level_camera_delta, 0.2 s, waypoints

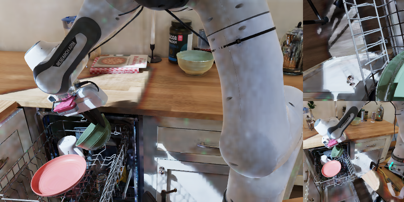R -178 485 754, 51 85 11, -82 45 35, 8. Camera 459, 0 46 89, 100 0 0

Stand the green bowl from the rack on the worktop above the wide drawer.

R540432468496486545492
